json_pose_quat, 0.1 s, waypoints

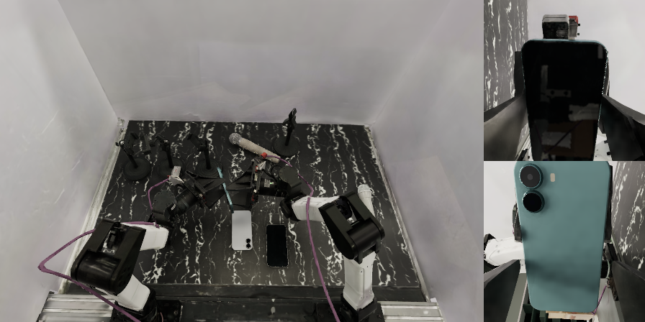R 324 62 175, 10 99 -1, 0 -1 -100, 90. L 347 97 177, 71 -70 0, -1 0 100, 71. Camera -82 36 943, 57 -1 -82, 1 -100 2
{"right": {"position": [0.324, 0.062, 0.175], "rotation": [0.703, -0.709, 0.035, -0.037], "gripper": 0.090}, "left": {"position": [0.347, 0.097, 0.177], "rotation": [0.653, 0.652, 0.271, 0.276], "gripper": 0.071}}

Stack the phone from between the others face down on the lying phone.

{"right": {"position": [0.316, 0.069, 0.179], "rotation": [0.706, -0.707, 0.018, -0.042]}, "left": {"position": [0.346, 0.097, 0.176], "rotation": [0.649, 0.654, 0.273, 0.275], "gripper": 0.030}}
